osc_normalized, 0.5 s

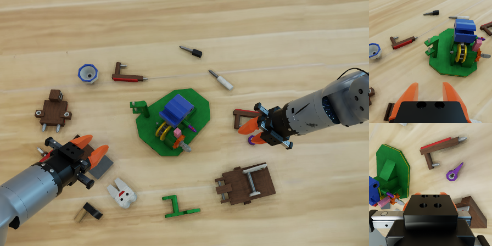R 313 -152 69, 3 52 -86, -48 -75 -47, 32. L 302 163 137, 59 -47 -66, -61 -79 0, 31. Camera 138 1 756, 30 -2 -95, -8 -100 0

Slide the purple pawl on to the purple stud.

[0.012, -0.089, -0.037, -0.064, 0.276, -0.200, 0.28, 0.000, 0.000, 0.000, 0.000, 0.000, 0.000, 0.30]
